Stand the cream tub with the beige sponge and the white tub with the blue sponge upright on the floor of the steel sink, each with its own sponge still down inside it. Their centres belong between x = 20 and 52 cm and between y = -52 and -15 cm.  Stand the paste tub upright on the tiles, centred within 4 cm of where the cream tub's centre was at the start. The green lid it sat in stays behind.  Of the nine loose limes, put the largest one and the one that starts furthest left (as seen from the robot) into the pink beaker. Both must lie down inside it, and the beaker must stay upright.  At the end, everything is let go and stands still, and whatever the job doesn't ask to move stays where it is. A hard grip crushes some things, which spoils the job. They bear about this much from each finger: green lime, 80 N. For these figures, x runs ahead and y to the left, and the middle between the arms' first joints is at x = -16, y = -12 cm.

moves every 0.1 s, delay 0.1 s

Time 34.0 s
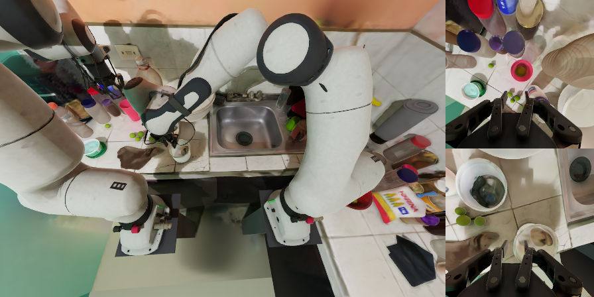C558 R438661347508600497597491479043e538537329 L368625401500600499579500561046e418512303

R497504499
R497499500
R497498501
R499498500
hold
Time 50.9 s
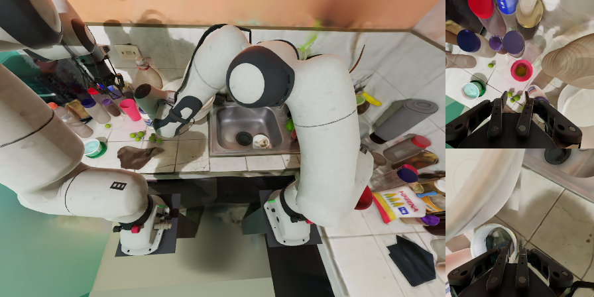C558 R435669376505598522561514422016e526541323 L368625401500600499579500561046e418512303

R501498500500500500487
R505489491500500500495
R507480481
R510466468
R515453456
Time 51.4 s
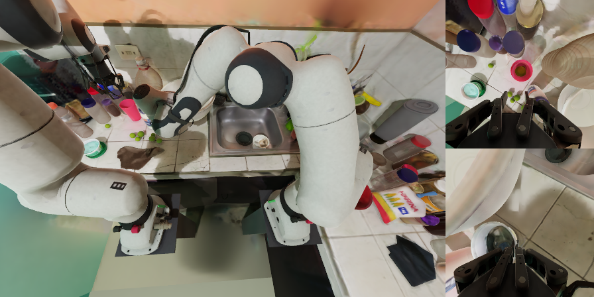C558 R434669375504597522561515422004e526541322 L368625401500600499579500561046e418512303

R519451455
R523454458
R524468469498501498496
R522481479498502498496
R519491486497502498496
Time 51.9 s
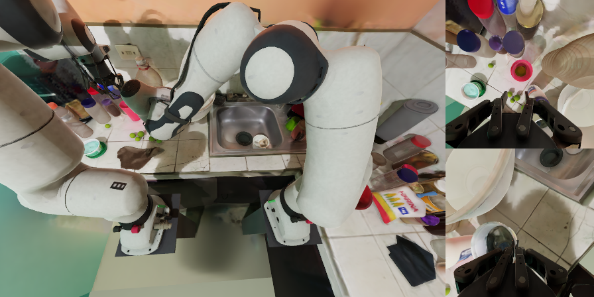C558 R435655364503597524562518423004e530531315 L368625401500600499579500561046e418512303

R516495489497502498496
R514496490497502498496
R512494491497502499496
R511493492
R508493495
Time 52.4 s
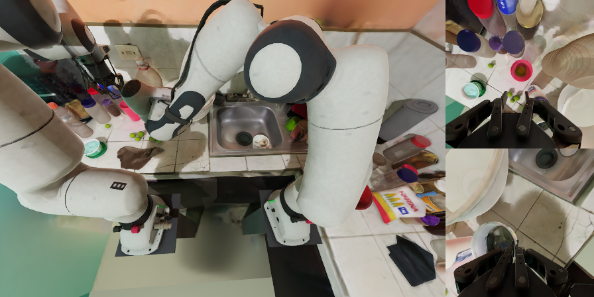C558 R437655363504597523560515422004e531529314 L368625401500600499579500561046e418512303

R506494497
R503497500
hold
R499502501
R498503501
